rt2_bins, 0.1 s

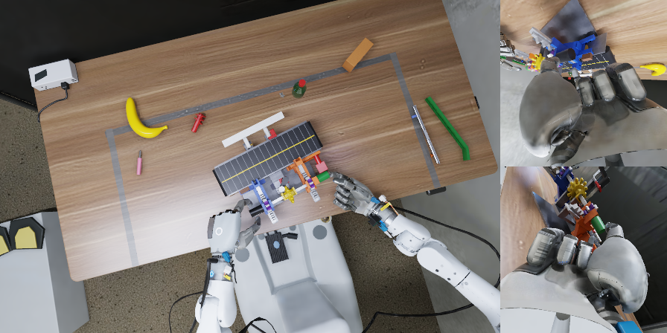R 403 -160 123, 41 81 41, -42 -23 88, 34, tips -64 -143 230, -61 -185 230, -28 -145 132, -7 -147 129, 13 -153 122. L 375 94 156, 14 -49 -86, 98 22 3, 34, tips -69 145 218, -69 189 220, -33 152 123, -12 154 120, 8 159 113. Camera 404 98 1133, 10 -3 -99, -28 -96 0

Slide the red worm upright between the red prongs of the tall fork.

0 127 126 127 128 128 128 158 128 128 128 128 128 128 128 128 128 128 128 128 128 128 128 128 130 130 128 128 128 158 128 128 128 128 128 128 128 128 128 128 128 128 128 128 128
